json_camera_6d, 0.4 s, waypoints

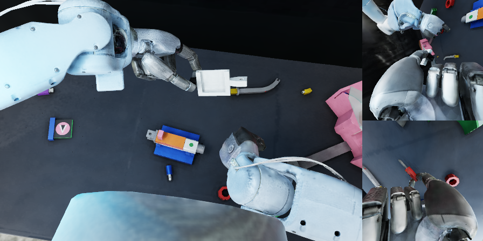R 161 91 743, 47 13 87, 34 89 -31, 12, tips -49 -83 194, -46 -101 194, -27 -76 98, -7 -80 92, 11 -87 83. L 24 -74 568, 61 69 38, 17 -59 79, 18, tips -45 83 194, -45 111 195, -22 76 100, -3 78 94, 16 85 83. Camera 773, 0 -33 -94
{"right": {"position": [0.161, 0.091, 0.743], "rotation": [0.814, -0.446, -0.372, 0.343, 0.886, -0.311], "gripper": 0.012, "thumb": [-0.049, -0.083, 0.194], "index": [-0.046, -0.101, 0.194], "middle": [-0.027, -0.076, 0.098], "ring": [-0.007, -0.080, 0.092], "little": [0.011, -0.087, 0.083]}, "left": {"position": [0.024, -0.074, 0.568], "rotation": [-0.771, 0.418, 0.481, 0.171, -0.591, 0.788], "gripper": 0.018, "thumb": [-0.045, 0.083, 0.194], "index": [-0.045, 0.111, 0.195], "middle": [-0.022, 0.076, 0.100], "ring": [-0.003, 0.078, 0.094], "little": [0.016, 0.085, 0.083]}}

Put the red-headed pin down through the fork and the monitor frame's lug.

{"right": {"position": [0.113, 0.034, 0.708], "rotation": [0.941, -0.336, 0.049, 0.328, 0.863, -0.384], "gripper": 0.000, "thumb": [-0.049, -0.083, 0.194], "index": [-0.046, -0.101, 0.194], "middle": [-0.027, -0.076, 0.098], "ring": [-0.007, -0.080, 0.092], "little": [0.011, -0.087, 0.083]}, "left": {"position": [-0.120, -0.074, 0.595], "rotation": [-0.790, 0.317, 0.525, 0.176, -0.702, 0.690], "gripper": 0.000, "thumb": [-0.045, 0.083, 0.194], "index": [-0.045, 0.111, 0.195], "middle": [-0.022, 0.076, 0.100], "ring": [-0.003, 0.078, 0.094], "little": [0.016, 0.085, 0.083]}}
